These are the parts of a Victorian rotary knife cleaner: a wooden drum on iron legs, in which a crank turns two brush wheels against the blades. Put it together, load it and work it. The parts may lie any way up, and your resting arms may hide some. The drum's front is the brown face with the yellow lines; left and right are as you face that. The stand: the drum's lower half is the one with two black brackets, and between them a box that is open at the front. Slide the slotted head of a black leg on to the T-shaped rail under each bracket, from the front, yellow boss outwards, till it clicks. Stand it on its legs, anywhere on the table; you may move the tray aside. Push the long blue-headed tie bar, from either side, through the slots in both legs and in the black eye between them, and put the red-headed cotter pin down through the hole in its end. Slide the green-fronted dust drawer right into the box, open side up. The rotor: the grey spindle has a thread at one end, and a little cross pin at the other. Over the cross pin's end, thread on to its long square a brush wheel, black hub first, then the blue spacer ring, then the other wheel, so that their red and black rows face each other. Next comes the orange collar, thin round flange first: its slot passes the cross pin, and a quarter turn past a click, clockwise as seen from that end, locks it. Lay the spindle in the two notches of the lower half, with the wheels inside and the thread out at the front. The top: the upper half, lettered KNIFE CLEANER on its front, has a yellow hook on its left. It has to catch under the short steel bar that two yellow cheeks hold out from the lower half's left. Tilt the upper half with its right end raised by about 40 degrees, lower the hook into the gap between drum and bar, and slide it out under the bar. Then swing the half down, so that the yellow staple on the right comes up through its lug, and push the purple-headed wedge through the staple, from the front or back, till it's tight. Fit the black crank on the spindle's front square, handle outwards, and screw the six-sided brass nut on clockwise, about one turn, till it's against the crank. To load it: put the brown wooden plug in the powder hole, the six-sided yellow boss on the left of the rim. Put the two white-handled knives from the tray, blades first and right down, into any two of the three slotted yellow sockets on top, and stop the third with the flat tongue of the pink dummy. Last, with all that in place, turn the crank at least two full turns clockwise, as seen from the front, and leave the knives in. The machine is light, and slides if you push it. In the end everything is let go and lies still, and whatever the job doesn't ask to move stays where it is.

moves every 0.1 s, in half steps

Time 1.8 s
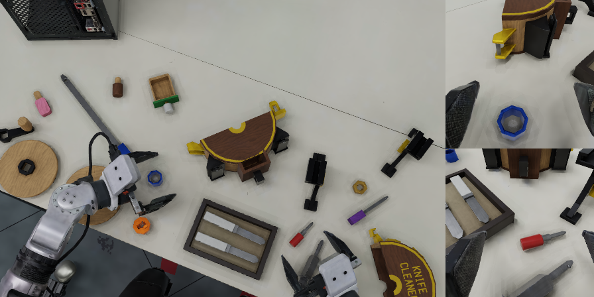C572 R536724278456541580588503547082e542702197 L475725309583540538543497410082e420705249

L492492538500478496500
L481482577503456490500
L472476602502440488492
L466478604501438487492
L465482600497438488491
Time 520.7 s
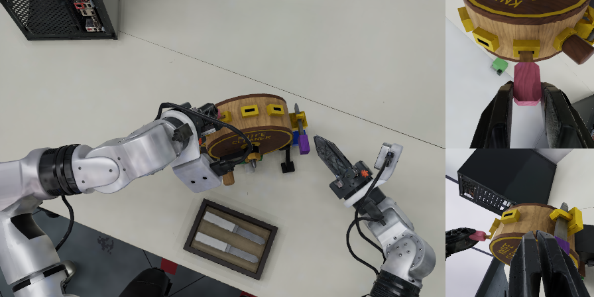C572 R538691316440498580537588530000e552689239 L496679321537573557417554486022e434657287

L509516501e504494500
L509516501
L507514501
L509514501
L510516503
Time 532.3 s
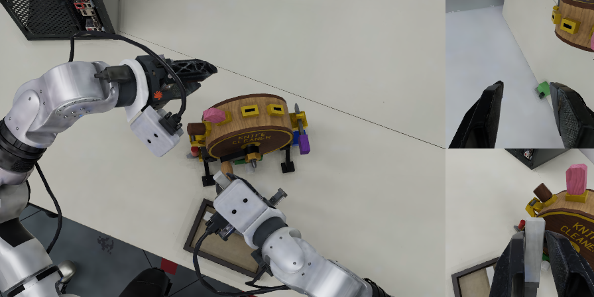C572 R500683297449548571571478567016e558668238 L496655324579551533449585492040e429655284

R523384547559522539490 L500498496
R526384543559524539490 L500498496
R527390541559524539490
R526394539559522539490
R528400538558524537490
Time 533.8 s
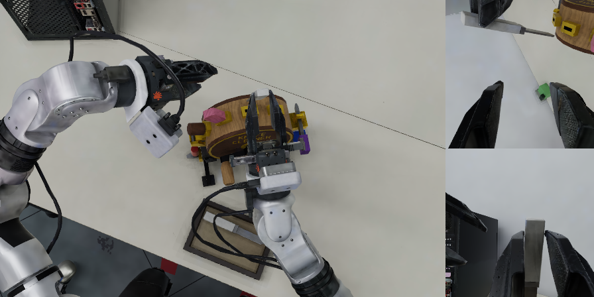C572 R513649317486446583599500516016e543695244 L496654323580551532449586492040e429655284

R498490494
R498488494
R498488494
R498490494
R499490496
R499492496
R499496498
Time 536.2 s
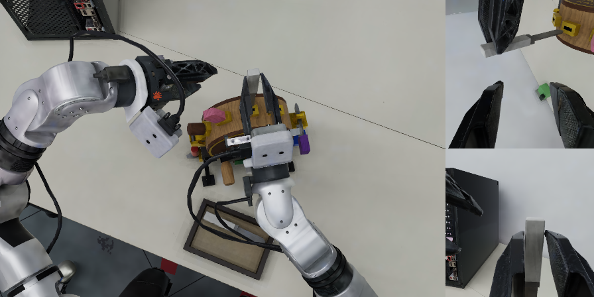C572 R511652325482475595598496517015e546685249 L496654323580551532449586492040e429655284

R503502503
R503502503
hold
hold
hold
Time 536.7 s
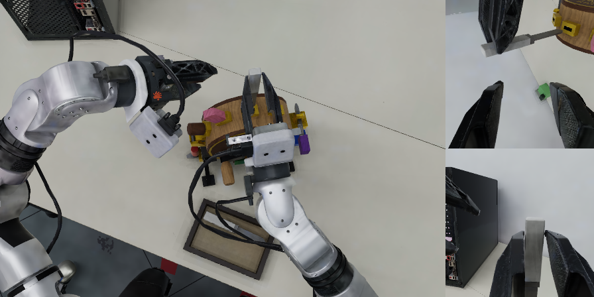C572 R511653325483476596599497517015e546685249 L496654323580551532449586492040e429655284

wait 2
R499502498
R497506499499498503490
R497510497
R497512497
R495508498
R495504498
R495504498
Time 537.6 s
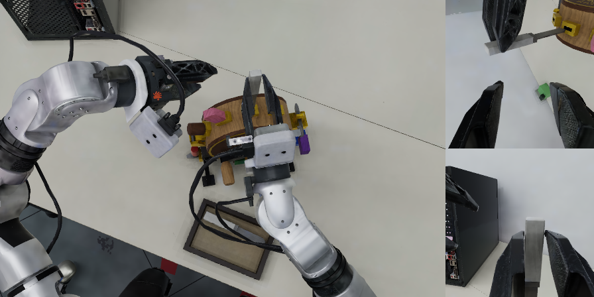C572 R512654325483476596599499517015e546686249 L496654323580551532449586492040e429655284

R496506500
R496504500
R497502499
hold
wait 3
R500502500
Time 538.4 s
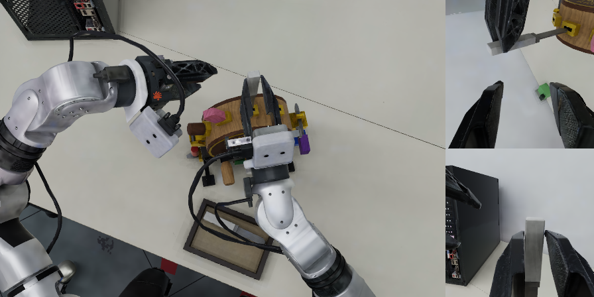C572 R511654325482477596598499518015e546686249 L496654323580551532449586492040e429655284

R500504500501502497490
R500510500
R497514499
R497512499
R497512499
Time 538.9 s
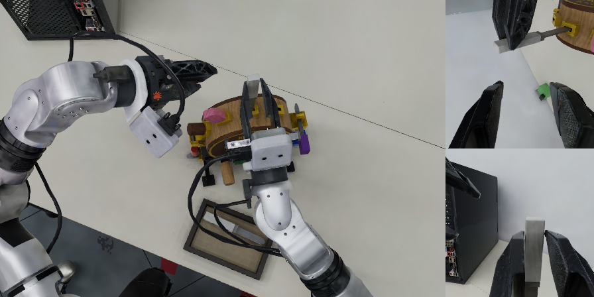C572 R511657325483476596599498517015e546688248 L496654323580551532449586492040e429655284

R498514501
R498516501
R498516501
R498516501
R501514502
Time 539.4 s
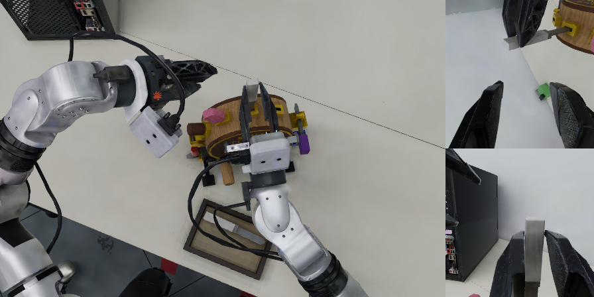C572 R511660324483476596599498517015e546690247 L496654323580551532449586492040e429655284

R501514502
R501516502
R501516502
R498514501
R498516501
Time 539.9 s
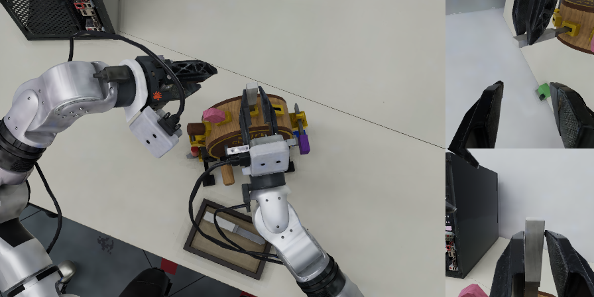C572 R511663325483476596599498517015e545691246 L496654323580551532449586492040e429655284

R498514501
R498514501
R500514500
R500516500
R498516501
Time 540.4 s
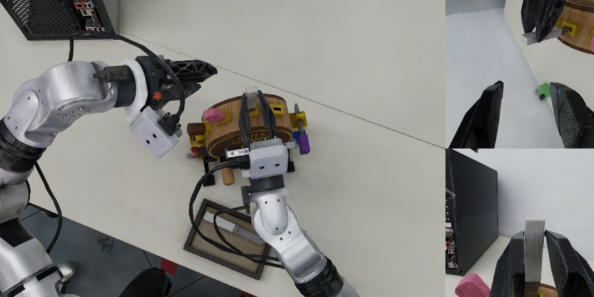C572 R511666324483476596599498517015e545693244 L496654323580551532449586492040e429655284

R499516503
R499514503
R498514501
R498518501
R498518501
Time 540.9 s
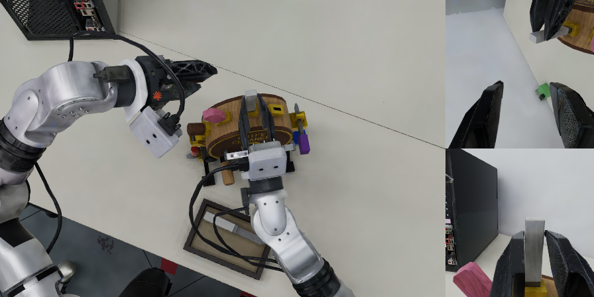C572 R511669325483476596599498517015e544694244 L496654323580551532449586492040e429655284

R498510501
R498508501
R498508501
R499508503
R499508503
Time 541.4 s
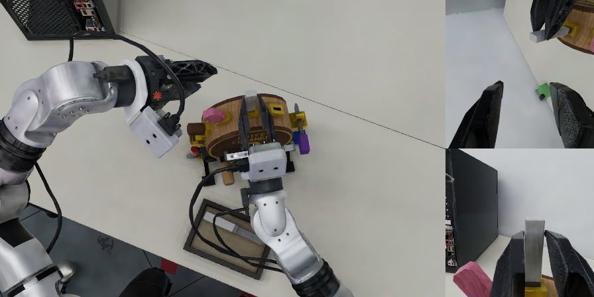C572 R511669324483475595599498517015e544695243 L496654323580551532449586492040e429655284

R499508503
R498508501
R498508501
R498506501
R500506500
R500506500
R500506500
R500502500498500501520
R501500502501500502520
R505500485501500502515
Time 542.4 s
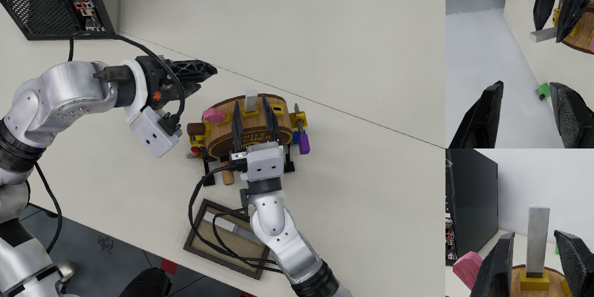C572 R511672325483479596599497517033e544695243 L496654323580551532449586492040e429655284

R509488468508500503500
R509488458508500503500
R507486458508500503500
R506486457508500503500
R506486457510498503500
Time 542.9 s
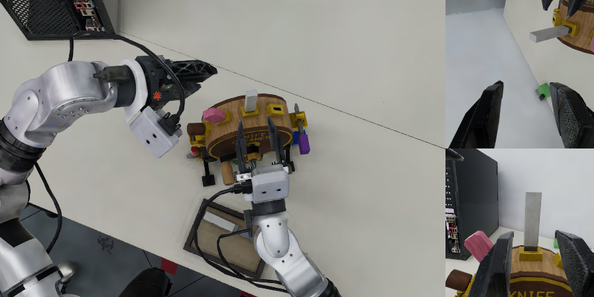C572 R512675317483479596599498517034e547697236 L496654323580551532449586492040e429655284

R505484470510498503500
R502476484510500503500
R501476493509500501500
R502480495507500501500
R503482497507500501500
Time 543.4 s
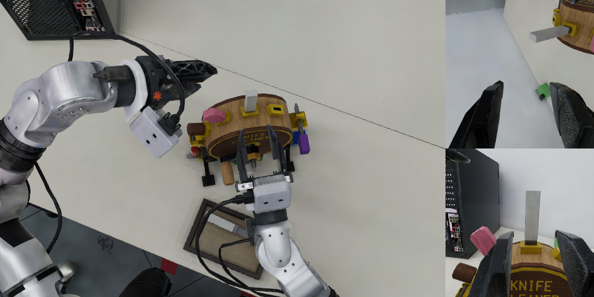C572 R513675314483478596598498517034e548698234 L496654323580551532449586492040e429655284

R503480497507500501500
R503482497507502501500
R503486497
R502490499
R500496500
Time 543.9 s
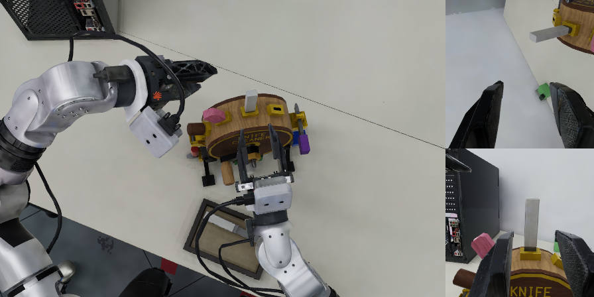C572 R513673314483475595599498517034e548697234 L496654323580551532449586492040e429655284

hold
hold
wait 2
R496522489485488489500
R490544476469478476500
R484560465456470472495
